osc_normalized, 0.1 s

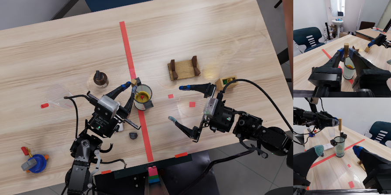R 245 -93 168, 54 83 -14, 84 -55 1, 83. L 310 18 199, 69 -72 -4, -72 -70 1, 12. Camera 148 15 779, 21 -5 -98, -21 -98 1

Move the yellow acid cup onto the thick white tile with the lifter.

[0.000, 0.000, 0.000, 0.000, 0.000, 0.000, -0.79, 0.003, -0.001, -0.019, 0.000, 0.000, 0.000, 1.00]
